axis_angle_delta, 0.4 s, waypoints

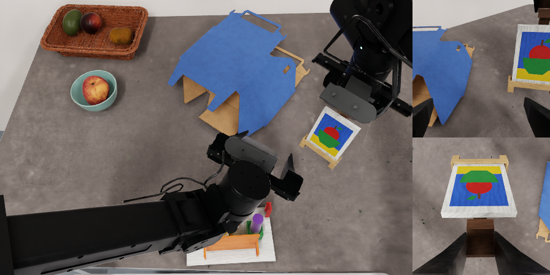R 345 -236 218, 13 -12 -98, 70 71 1, 24. L 286 -83 168, 81 -46 -37, -53 -84 -9, 87. Camera -1 1 710, 50 5 -87, 0 -100 -5

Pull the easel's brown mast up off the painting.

right position: -2.8 -3.0 -0.9; rotation: 0.13 0.02 -0.99 33.1; gripper: 1.2
left position: -1.1 12.4 0.4; rotation: 0.64 0.75 0.17 14.2; gripper: 8.8
